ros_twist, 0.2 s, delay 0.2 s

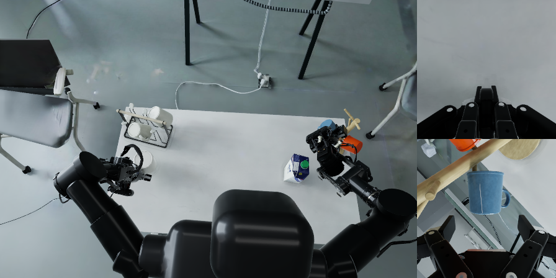R 527 -411 182, 77 -27 -57, -25 69 -67, 87. L 330 371 50, 19 -3 -98, 19 98 1, 15. Camera -9 49 1222, 42 3 -91, 5 -100 -1

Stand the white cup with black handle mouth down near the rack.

right_twist: {linear: {x: 0.045, y: -0.029, z: -0.039}, angular: {x: 0.01, y: 0.04, z: -0.04}}
right_gripper: {position: 0.080}
left_twist: {linear: {x: -0.001, y: -0.001, z: -0.027}, angular: {x: 0.13, y: -0.09, z: 0.01}}
left_gripper: {position: 0.000}
